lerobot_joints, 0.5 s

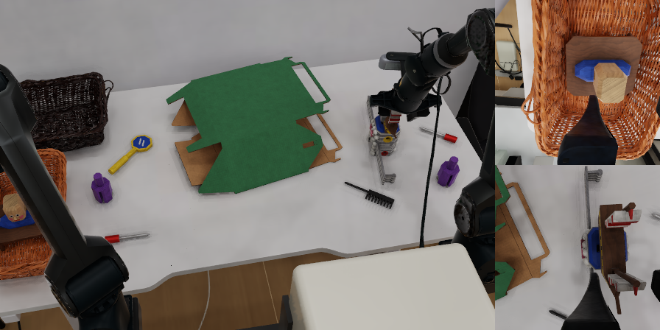R joints 0 105 -48 -16 14 25, 367 -324 147, 35 -7 -93, -19 -98 0, 51. L joints 33 116 -74 -4 50 28, 319 501 145, 0 -1 -100, 9 -100 1, 60. Camera -399 157 989, 63 -12 -77, -19 -98 0
{"right_j1.pos": -0.3, "right_j2.pos": 105.5, "right_j3.pos": -48.2, "right_j4.pos": -15.6, "right_j5.pos": 13.9, "right_j6.pos": 24.9, "right_grip.pos": 51, "left_j1.pos": 33.1, "left_j2.pos": 116.5, "left_j3.pos": -74.0, "left_j4.pos": -4.5, "left_j5.pos": 49.9, "left_j6.pos": 27.8, "left_grip.pos": 61}

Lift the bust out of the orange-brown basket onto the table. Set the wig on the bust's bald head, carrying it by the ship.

{"right_j1.pos": -0.5, "right_j2.pos": 107.0, "right_j3.pos": -48.7, "right_j4.pos": -16.6, "right_j5.pos": 12.7, "right_j6.pos": 25.6, "right_grip.pos": 50, "left_j1.pos": 33.3, "left_j2.pos": 117.8, "left_j3.pos": -74.2, "left_j4.pos": -4.3, "left_j5.pos": 48.6, "left_j6.pos": 28.3, "left_grip.pos": 60}
